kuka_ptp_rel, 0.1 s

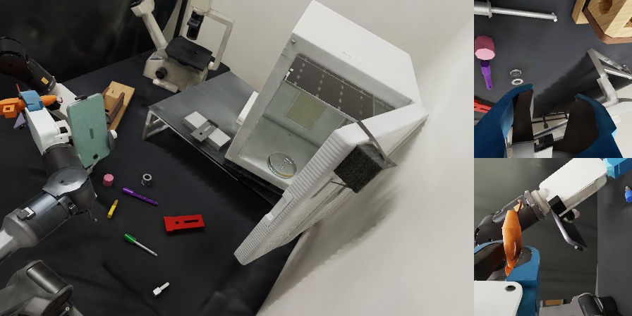R joints 4 42 -42 72 63 141, 182 8 326, 45 85 -26, 2 -30 -95, 21. L joints -31 90 -77 -3 46 -17, 393 -19 144, 56 -36 -75, 76 59 28, 40. Camera -174 -509 867, 74 13 -66, 47 -80 37

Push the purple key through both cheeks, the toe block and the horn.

R: GRIP(2.9)
L: PTP_REL {A1 -0.01, A2 2.32, A3 -1.73, A4 -2.43, A5 1.19, A6 1.75}
L: GRIP(40.5)
